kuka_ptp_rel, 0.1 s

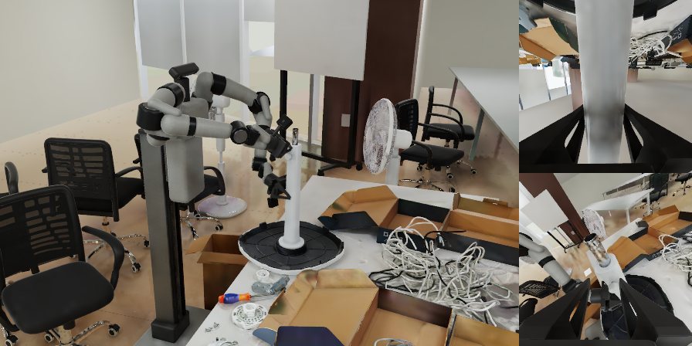R joints -66 72 -64 -120 90 16 -30, 431 -45 464, 29 90 -32, 83 -41 -39, 46. L joints -65 34 -113 -97 -115 41 -42, 450 8 247, 88 -42 -24, 43 90 0, 52. Camera 914 -1655 968, -32 88 -34, 94 34 0

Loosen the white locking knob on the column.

R: PTP_REL {A1 1.01, A2 0.46, A3 -0.34, A4 0.13, A5 2.48, A6 -0.23, A7 -0.56}
R: GRIP(46.6)
L: PTP_REL {A1 -0.09, A2 0.06, A3 0.01, A4 -0.08, A5 0.06, A6 -0.03, A7 0.04}
L: GRIP(11.0)
